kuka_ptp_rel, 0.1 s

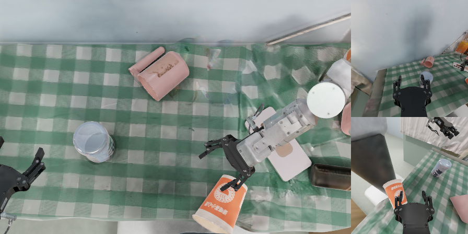R joints 31 40 -63 -91 12 -11 69, 233 -28 107, -41 71 -57, 83 55 9, 69. L joints 67 13 -35 -126 -29 -6 -32, 256 335 202, 92 -26 -30, -28 -96 -1, 70. Camera 124 55 928, 26 0 -97, -1 -100 0

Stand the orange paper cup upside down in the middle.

R: PTP_REL {A1 3.04, A2 0.44, A3 -3.02, A4 -0.40, A5 -0.05, A6 0.00, A7 0.45}
R: GRIP(70.0)
